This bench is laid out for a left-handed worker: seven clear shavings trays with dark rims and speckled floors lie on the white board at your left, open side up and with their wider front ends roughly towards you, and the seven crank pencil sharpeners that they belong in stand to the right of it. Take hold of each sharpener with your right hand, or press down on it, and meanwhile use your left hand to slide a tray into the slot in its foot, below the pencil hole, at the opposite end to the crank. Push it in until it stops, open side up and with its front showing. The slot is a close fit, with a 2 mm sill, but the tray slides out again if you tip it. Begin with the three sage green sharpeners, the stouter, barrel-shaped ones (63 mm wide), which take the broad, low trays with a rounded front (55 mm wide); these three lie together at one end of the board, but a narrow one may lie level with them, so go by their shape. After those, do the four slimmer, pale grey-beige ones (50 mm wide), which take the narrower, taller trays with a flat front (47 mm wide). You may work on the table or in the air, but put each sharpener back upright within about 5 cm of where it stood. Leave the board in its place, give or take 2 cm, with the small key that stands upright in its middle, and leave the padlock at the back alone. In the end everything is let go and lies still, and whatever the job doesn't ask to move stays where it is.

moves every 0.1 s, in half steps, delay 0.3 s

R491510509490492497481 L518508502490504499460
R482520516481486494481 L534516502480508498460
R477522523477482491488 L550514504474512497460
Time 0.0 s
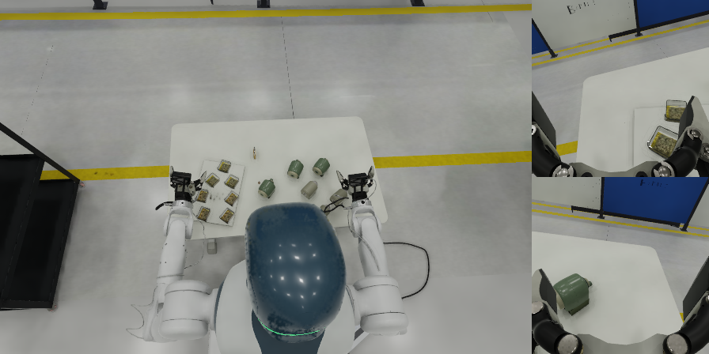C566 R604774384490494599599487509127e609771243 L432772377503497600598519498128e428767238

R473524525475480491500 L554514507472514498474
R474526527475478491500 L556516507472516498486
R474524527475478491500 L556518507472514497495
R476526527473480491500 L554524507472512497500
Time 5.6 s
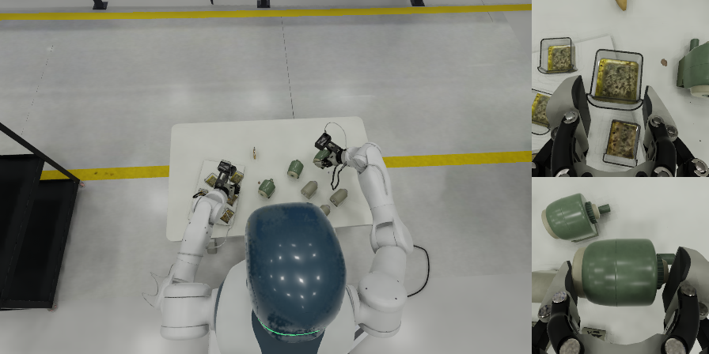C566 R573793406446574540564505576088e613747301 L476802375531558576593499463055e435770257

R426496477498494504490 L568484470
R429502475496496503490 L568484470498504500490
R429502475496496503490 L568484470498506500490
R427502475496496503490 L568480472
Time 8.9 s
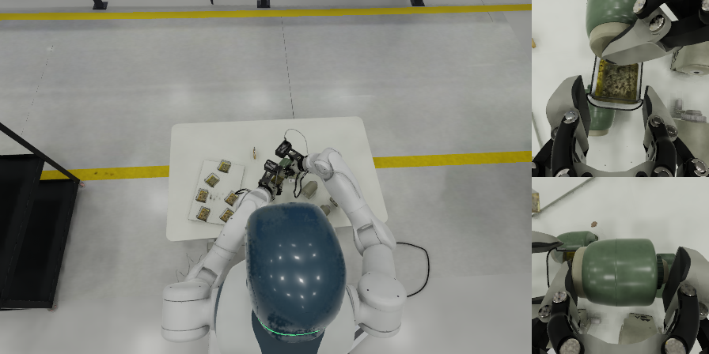C566 R532791393440574530558514580088e601752302 L519794372536562570589499454055e455771268

L507500511
L508500513498500502490
L505500509
hold
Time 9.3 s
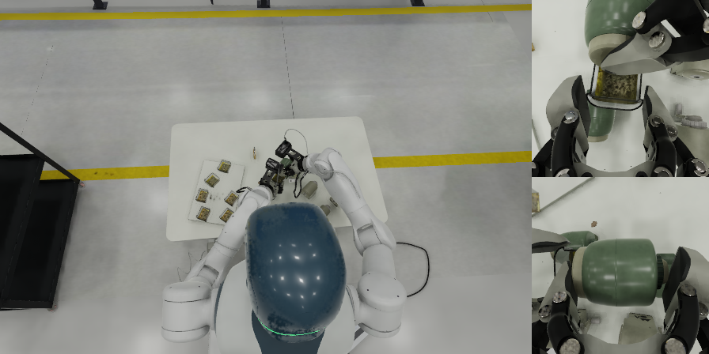C566 R532791393440574530558514580088e601752302 L520794373536562569589499454055e457771270

hold
hold
L502500502
L505502507
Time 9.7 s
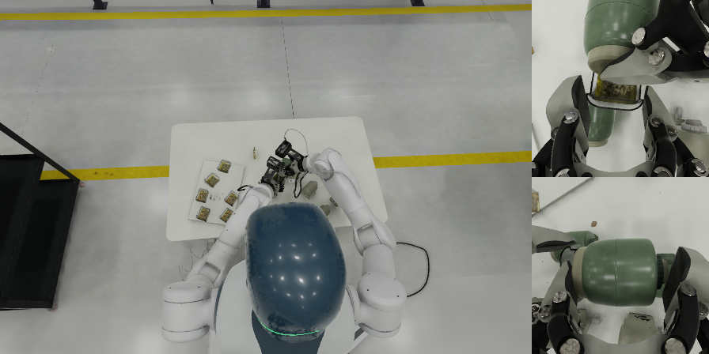C566 R532791393440574530558514580088e601752302 L521794375536563569589499454055e458770272

L507502509
L507502511
L505500507500500500514
L503500504500500500512
L490500485502504498510
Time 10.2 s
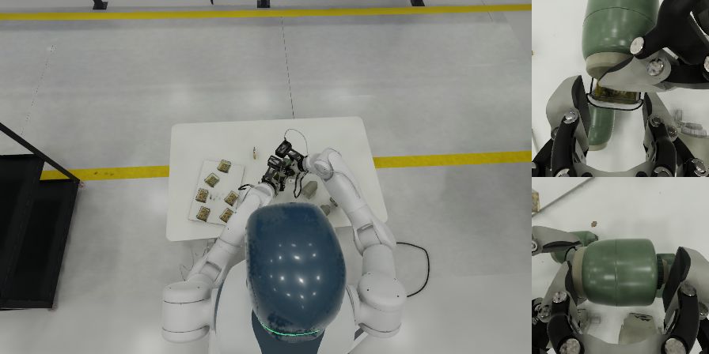C566 R532791393440574530558514580088e601752302 L522794376536563569589499455055e459770273

L476502467506506497500
L460508479513514492500
L454514498518522486500
L449518520511510491500
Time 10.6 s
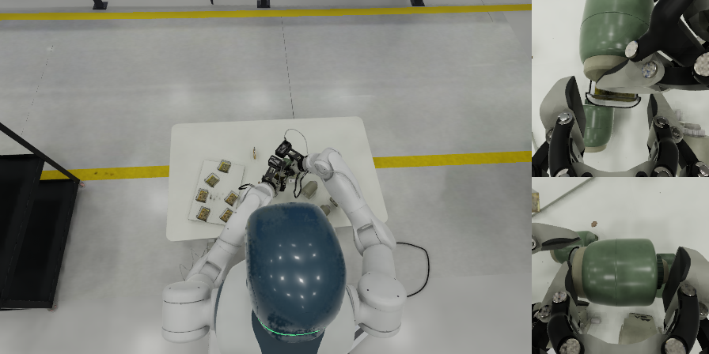C566 R532791393440574530558514580088e601752302 L522794375537562569588499453066e457770272

L456520527
L494510533
L515504542
L524502535
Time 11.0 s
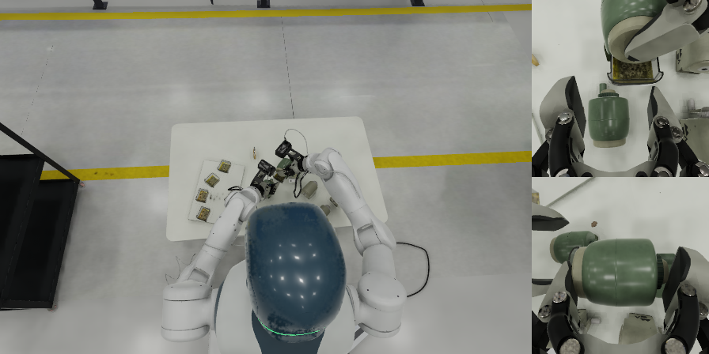C566 R532791393440574530558514580088e601752302 L514796375548553570583498444066e449771267

L519500525
L510500513
L505500509
R494498497 L496496498
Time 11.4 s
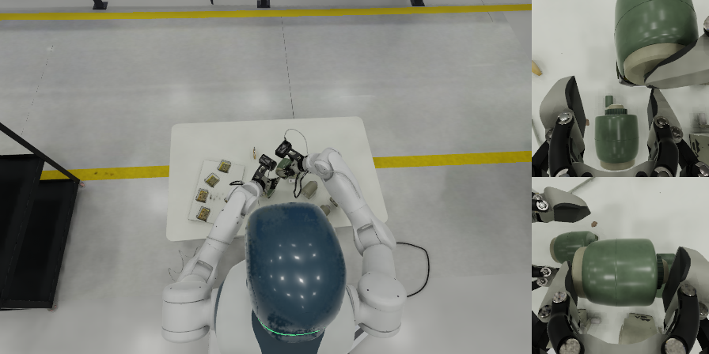C566 R532791393440574531559514580088e601752302 L516798382548553570583498444066e451770272

R492498497 L488496486
R516498504 L479494473
R543498513502502498490 L470496464
R569498525504506497490 L457500476498498502505
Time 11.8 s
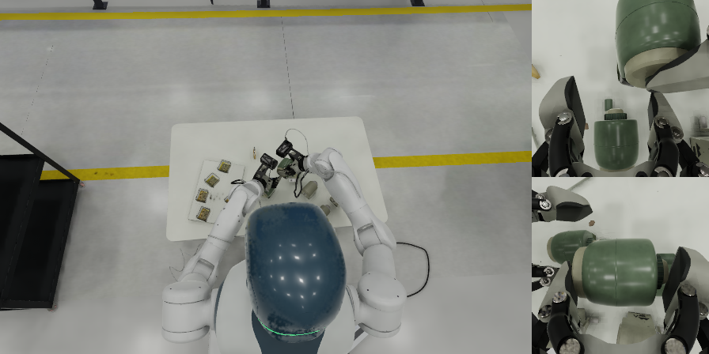C566 R532792393440574531559514580088e602752302 L517798382548553570583498444067e451770273

R575500528504504497490 L444506493498498502505
R577502528502506496490 L437506502
R577500528502506496490 L435506504
R575496526504506497490 L435504504500498500500
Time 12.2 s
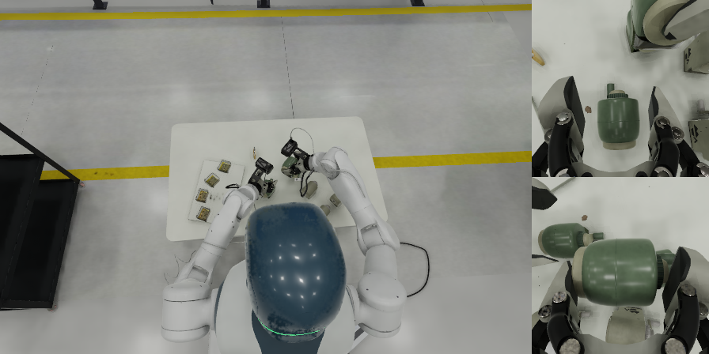C566 R540791395441574532558513580088e605751302 L511797378548553570583498444069e447771268

R577498528504506497490 L435504504500496502500
R577498528505504495490 L435504502
R579498526505506495490 L437504502
R577500526504506497490 L435504504498498500500
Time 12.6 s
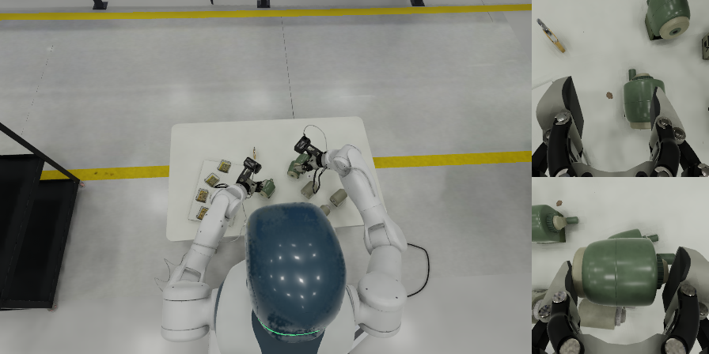C566 R553791399443574535561510579088e609749301 L499798378547554570583499445071e441770266

R577504526502506496490 L433506504
R570522523502506496490 L431510503498496502500
R562536522502504496490 L433512502
R543558511 L435512502
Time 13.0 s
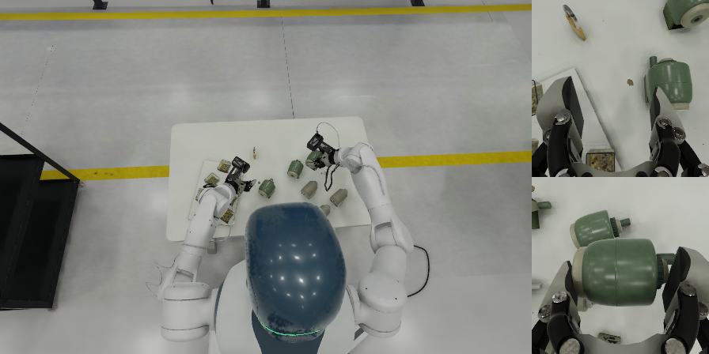C566 R567791404445574538562506578088e613747301 L488798379547554570584498445071e435768264

R525566507 L435514502498496502500
R508570501 L433516504
R506574499 L437516502
R504572497 L433518502
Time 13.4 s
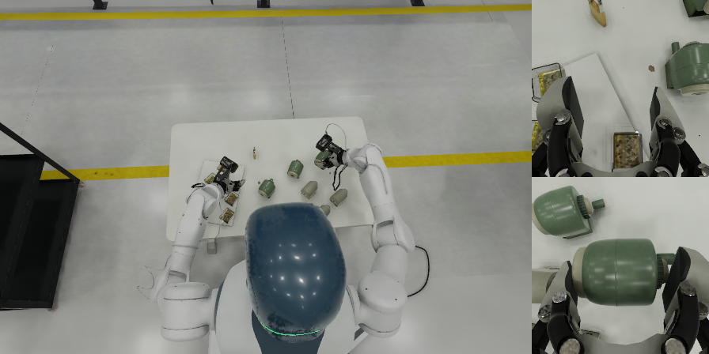C566 R576799407447575540564504577088e613746301 L475800379545555570585499447071e430767263

R504568497 L435518502
R504544499 L435520502498496502500
R504522499 L437522502
R504504502502502500521e510492501 L439520502
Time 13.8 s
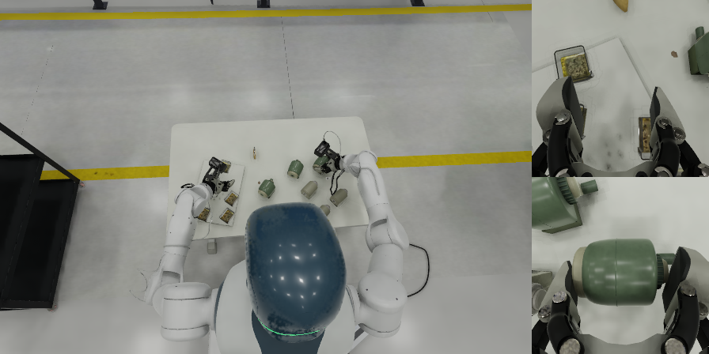C566 R577813408447575540564504577088e610747303 L464803380545555570585499447071e426765262

R506502501502502500521e512490501 L437520504
R512502500500500496519 L437518506
R510500501 L439518504498496502500
R508474501 L459510503
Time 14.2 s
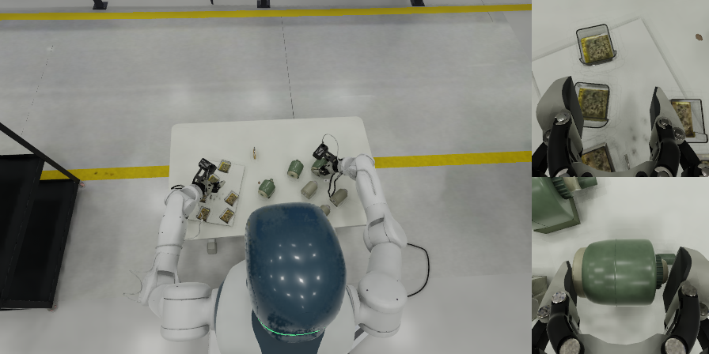C566 R576817407446574540564505577097e608747303 L453807380544556570585499448071e423763262

R508452501 L484500502
R494434501500498498500 L496496501
R482432498500494498500 L498496502
R482448500 L498496502
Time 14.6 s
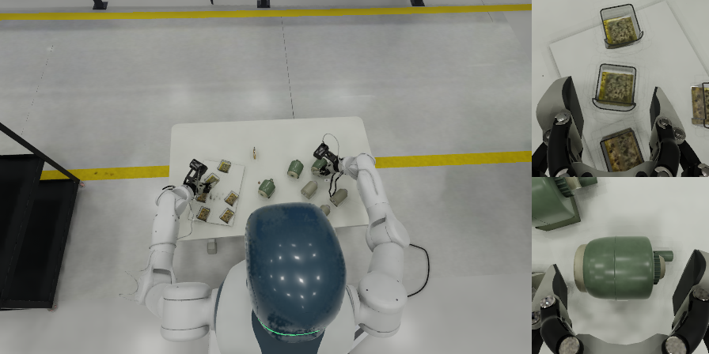C566 R576814407447575540564504577108e610746303 L444810381542558570586499449071e421761263

R470474500502492500500 L496496501
R450490494500488500500 L496498500
R433494492500484500500e482490518
R431496491500484498500e479490520
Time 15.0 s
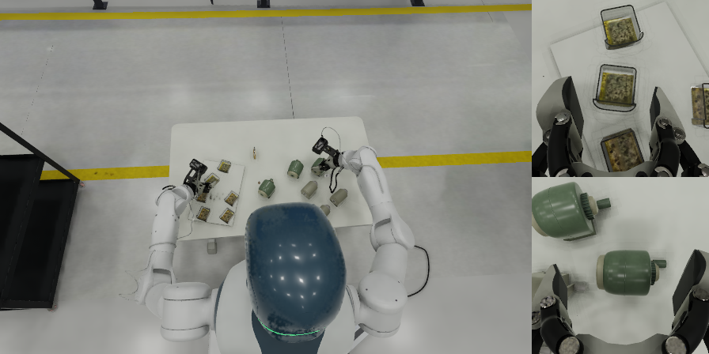C566 R572803407445575538561504579108e613745303 L444810381542557570586499449071e421761263

R462500495500490498500
R468502496500492498500
R468504496500492498500
R458500495500490500500
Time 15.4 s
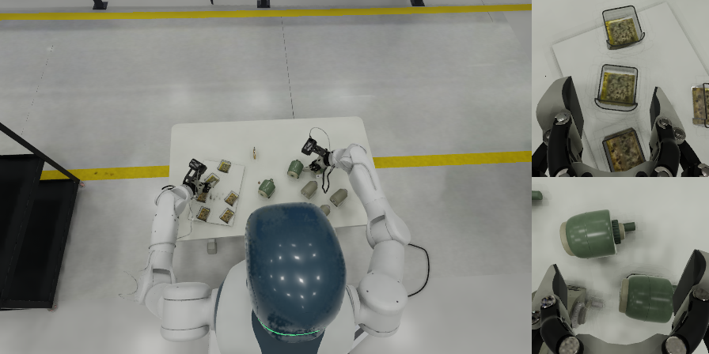C566 R560801406442574533553504585108e609744305 L444810381542557570586499449071e421761263

R476500497500494500500
R484502498500496498500
R484502498500494498500e497486512
R482502498e497484512
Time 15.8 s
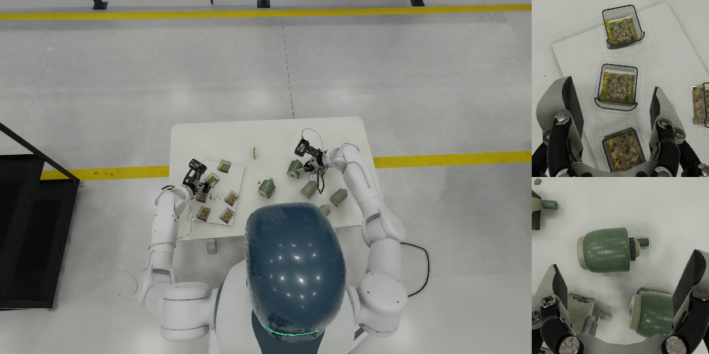C566 R552801405440574529548504588108e606743307 L444810381542557570586499449071e421761263

R490502501500496498500
R492502501
R488500499498498498500
R488502499498496498500
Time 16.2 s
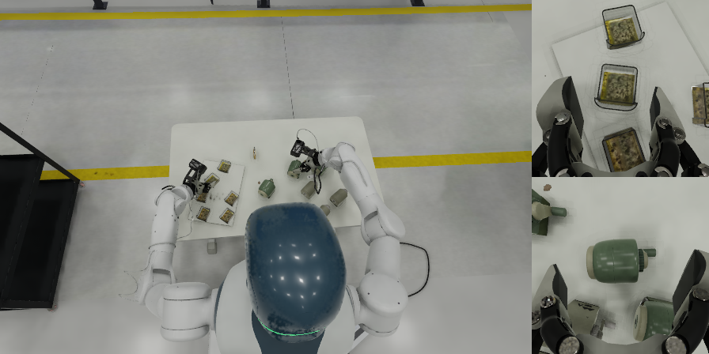C566 R548801404439574527545504589108e605742309 L444810381542557570586499449071e421761263

R490500501
hold
hold
R506504501
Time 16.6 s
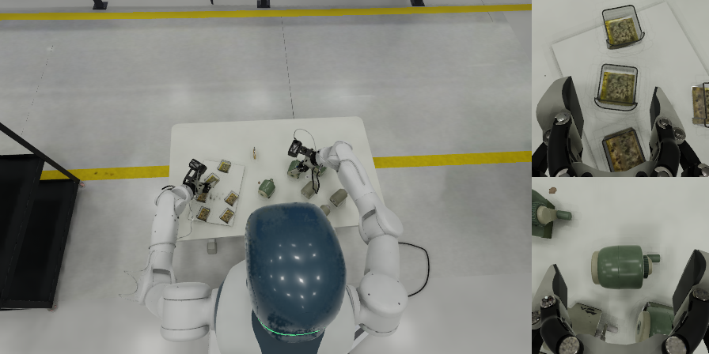C566 R545801404438575525542504590108e603741310 L444810381542557570586499449071e421761263

R506504501
R504502500
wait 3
R502522500 L502514502
R504544500 L502528502
R499562496 L502544498
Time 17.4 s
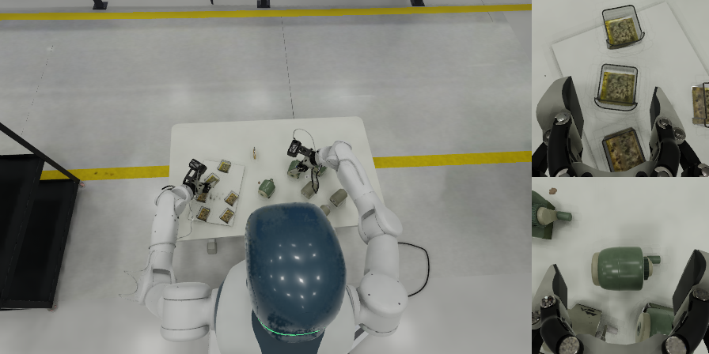C566 R545801404439575525542504590108e603741310 L444810381542557570586499449071e421761263

R497568496 L504546499
R497558496 L502540498
R497544496 L504530500
R496522498500500500460 L502516500500502500464
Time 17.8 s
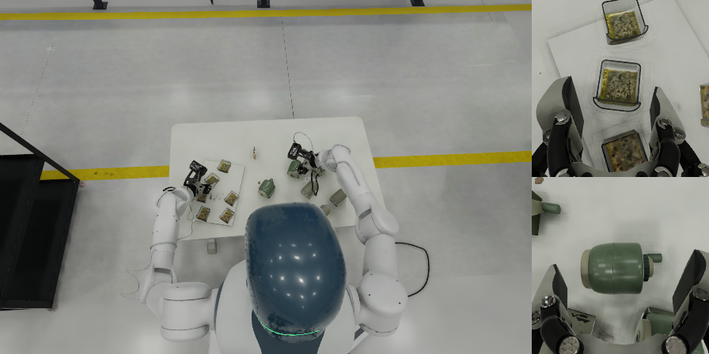C566 R546810405439575526543503590108e600742310 L443815381542557571586499450071e422762264

R496506500500498500460 L504506500500502500464
R496500500500498502460 L502504500500500500476
R496500500500500502460 L500504500500500500482
R496500498500500500460 L500504500500500500482
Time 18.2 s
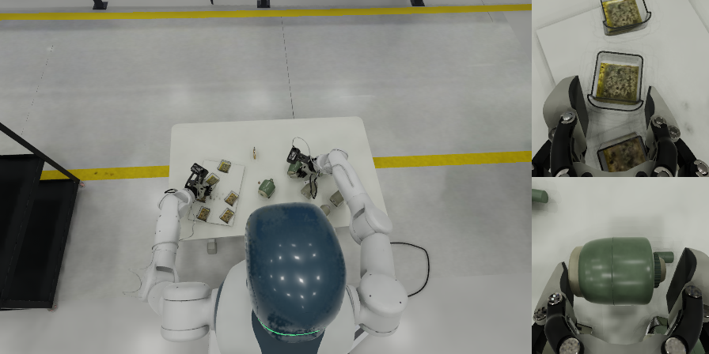C566 R546817404439575526543504590092e596743311 L444819381543557571586499449057e423762265

R496500498500500500460 L500506498498500502482
R498484498 L502476500
R500468500 L502448500
R500442504 L510420497
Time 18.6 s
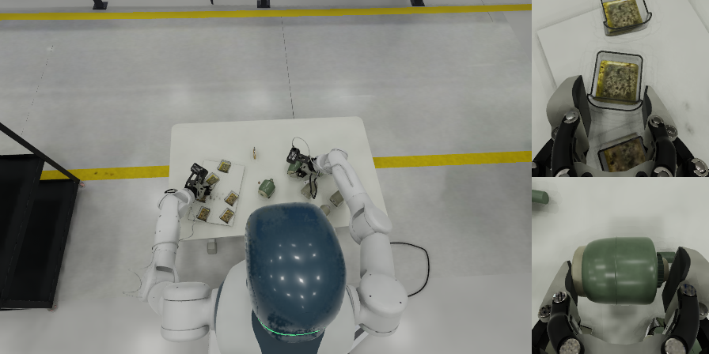C566 R546817404439575525542504591088e596743311 L444819381543556571586499449054e423762264

R498426504e542478499 L521412491502498500490
R496416503e542474501 L541436481502496500490
R502420502 L551460476
R498442502 L543484479
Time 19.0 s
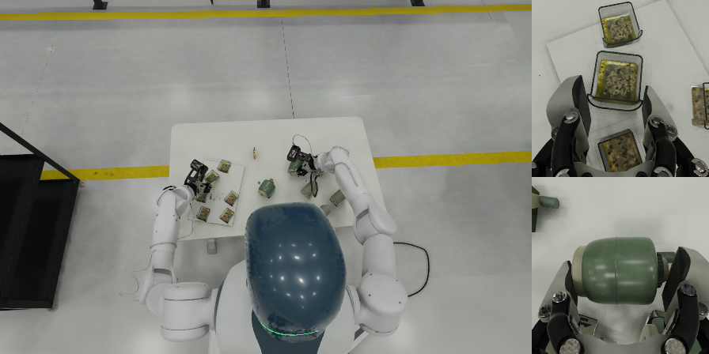C566 R545810404439575525543505590088e600742310 L445809380542558570586499450054e421762262

R486450500 L547486480498498500490
R475452493500502502490 L558488475498494500490
R459456491500504504490 L574484469500496500490
R455470488498504504490 L573488467498496500490
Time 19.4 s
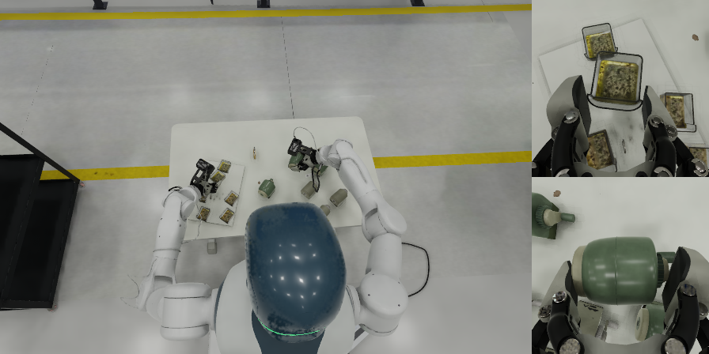C566 R545797404439575525542504590088e605738311 L453802377540558571588499452054e422763258

R450486482496502503490 L573484467498498500490
R446494481498502502490 L573484467500498500490
R446498481498504502490 L572484469500496500490
R446498479496504503490 L573486467498496500490
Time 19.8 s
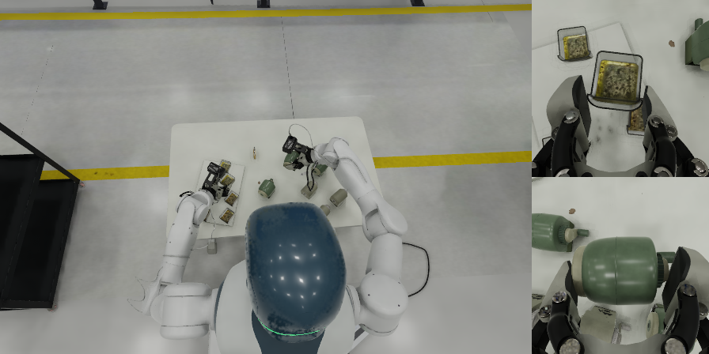C566 R538791401439575525545507589088e605738311 L466799371536560572590499456054e426766254

R446498479496502503490 L572484469498496500490
R446498479496502503490 L572484469
R466498486 L547488480
R469498488 L540490487500498498490
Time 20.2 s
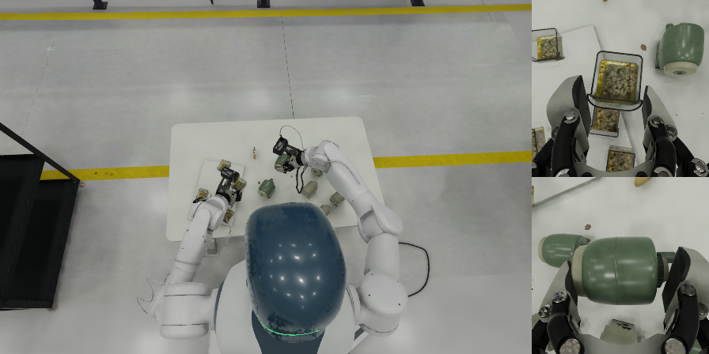C566 R529791398439575526548510587088e603740311 L479796365532561573591500459054e432769251

R471498490498502500490 L539492491
R466498486498502502490 L552490486500498500490
R477498489 L529492494
R481500492 L524492505
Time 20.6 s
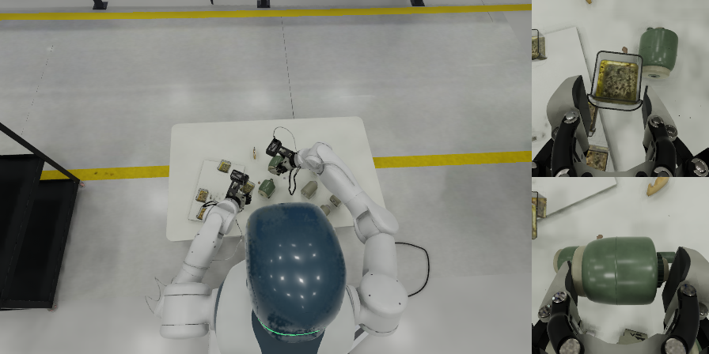C566 R522791396438574525549512586088e600741311 L488795361531561573592500461054e436771251

R483498494500502500490 L516496514
R481498494 L518498514
R483498492 L515500512
R485498494498500502490 L513498512
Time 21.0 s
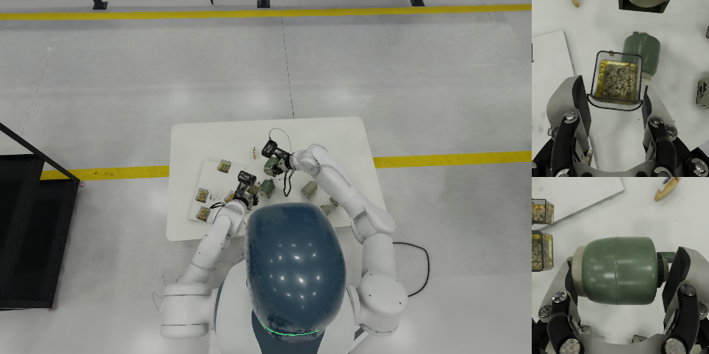C566 R518792394438574525550513585088e598742311 L494794361530561573593500462054e440772252

R487498494 L513500512
R489498495 L513500512
R490496497 L511500509
R492496497 L505498507
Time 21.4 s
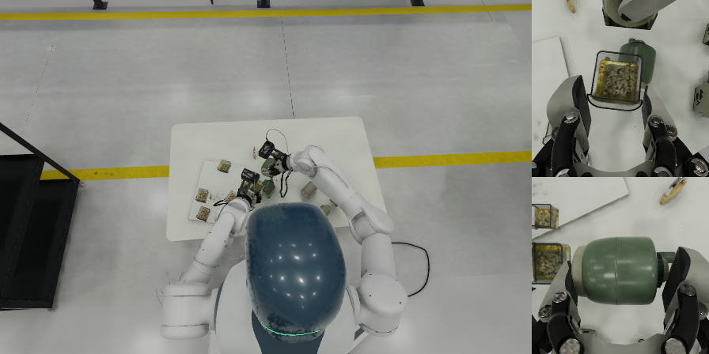C566 R515792393438574525551513585088e597743311 L497794363530561573593500462054e442772255

R494498497 L502498502
R496498498
R496498498
R498498500
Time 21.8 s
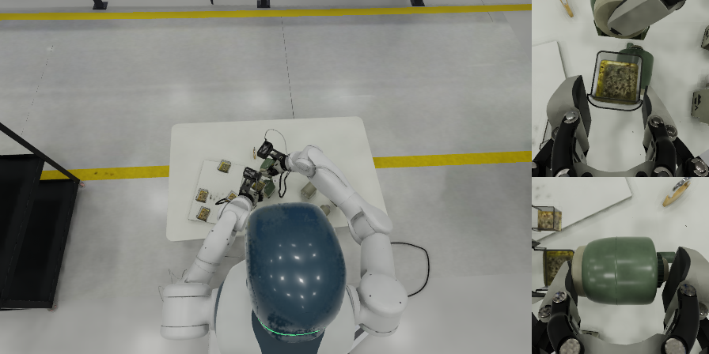C566 R514792393438574525551514585088e596743311 L499794364530561573593500462054e443772256

R498498500
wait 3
L505500509500498498490
L510500517500496498490
L513500526
L515498526
L510498519
L508496513
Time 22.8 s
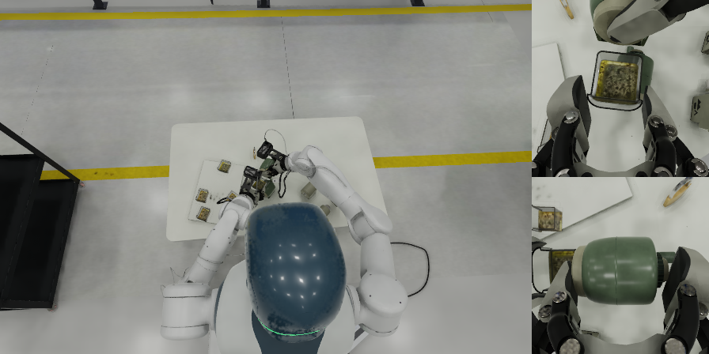C566 R514792392438574525551514585088e596743311 L500794366529561574593499464054e445772258

L507496511
L507498511
L505500511
L505500511
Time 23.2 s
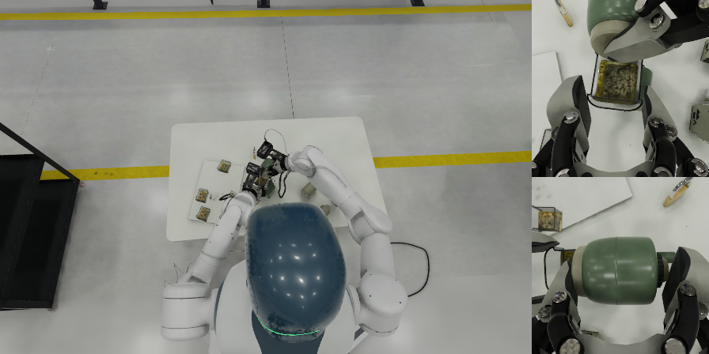C566 R514791392438574525551514585088e596743311 L502793370529561574593499464054e447772261

L505500511498500500490
L506502513
L506502513498500502490
L505502509
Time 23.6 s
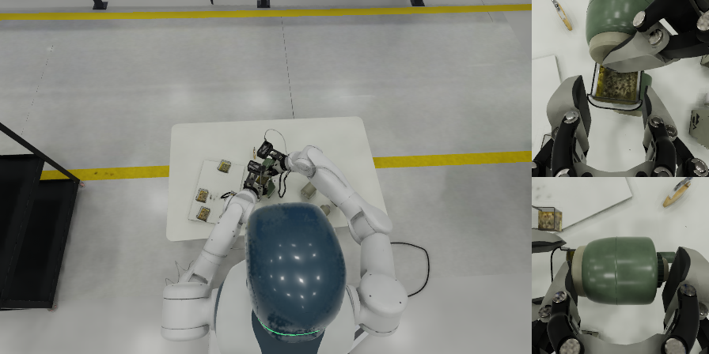C566 R514791392438574525551514585088e596743311 L503793371529561574593499464054e448772263

L501500504
hold
hold
hold
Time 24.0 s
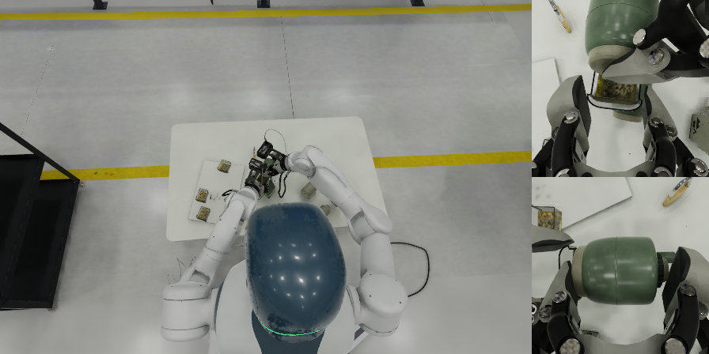C566 R514791392438574525551514585088e596743311 L504794373528562573593500464054e450772266

L502500502
L503500504
L505502507
L505502509
L505500507500500500514
L503500504500500500513
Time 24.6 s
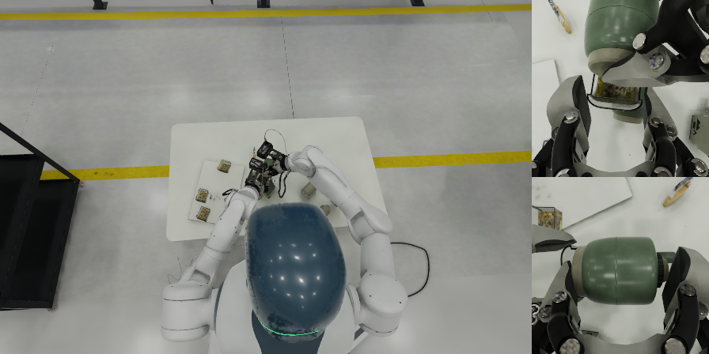C566 R514791392438574525551514585088e596743311 L504794374528562573593500464054e450772266

L492500483502504498511
L478502463506508497500
L461510475513516494500
L452518494517522490500
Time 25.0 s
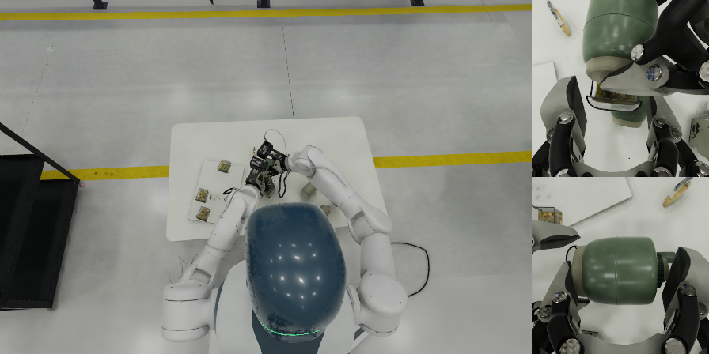C566 R514791392438574525551514585088e596743311 L505794374529562573593499463065e449771266

L448518514511510495500
L455520523
L494508535
L512504548
